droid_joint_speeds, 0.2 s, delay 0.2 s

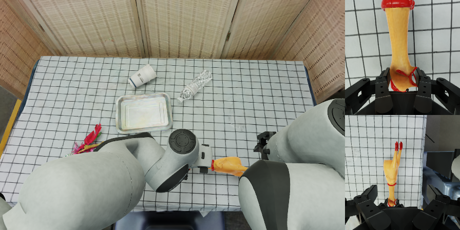R joints 0 -40 0 -153 -1 112 45, 328 -251 310, -1 -2 -100, -100 -2 1, 85. L joints -19 18 -19 -142 6 161 7, 373 -66 46, 0 -8 -100, -100 7 -1, 42. Camera 229 -24 869, 40 2 -92, 5 -100 -1

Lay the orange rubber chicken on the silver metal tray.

[0.08, 0.21, 0.11, 0.13, 0.08, 0.08, 0.14, 0.00, 0.15, -0.32, -0.11, -0.01, -0.28, -0.30, 0.27, 0.98]
